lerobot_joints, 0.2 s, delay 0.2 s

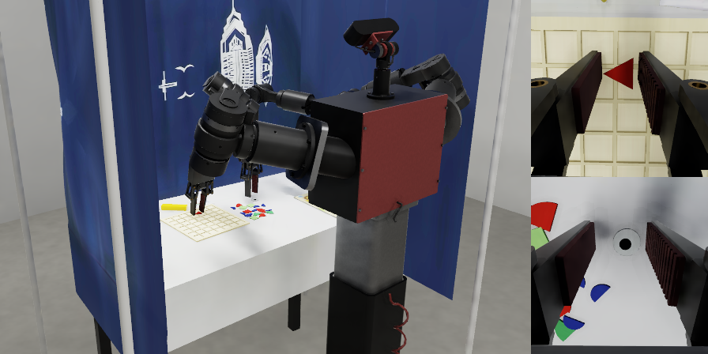R joints -23 86 100 -31 8 92 -3, 626 -148 36, 2 1 -100, 34 -94 0, 39. L joints -24 107 111 -37 144 60 -24, 644 80 21, 25 0 -97, 2 -100 0, 29. Camera -997 1147 850, 72 -60 -34, -64 -77 0
{"right_j1.pos": -23.4, "right_j2.pos": 86.2, "right_j3.pos": 100.0, "right_j4.pos": -31.3, "right_j5.pos": 8.5, "right_j6.pos": 92.1, "right_j7.pos": -3.2, "right_grip.pos": 45, "left_j1.pos": -23.9, "left_j2.pos": 106.6, "left_j3.pos": 111.2, "left_j4.pos": -37.2, "left_j5.pos": 143.8, "left_j6.pos": 59.8, "left_j7.pos": -24.3, "left_grip.pos": 33}

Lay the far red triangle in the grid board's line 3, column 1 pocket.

{"right_j1.pos": -23.4, "right_j2.pos": 86.2, "right_j3.pos": 100.0, "right_j4.pos": -31.3, "right_j5.pos": 8.5, "right_j6.pos": 92.1, "right_j7.pos": -3.2, "right_grip.pos": 45, "left_j1.pos": -24.1, "left_j2.pos": 106.6, "left_j3.pos": 111.2, "left_j4.pos": -37.4, "left_j5.pos": 143.8, "left_j6.pos": 60.1, "left_j7.pos": -24.3, "left_grip.pos": 33}
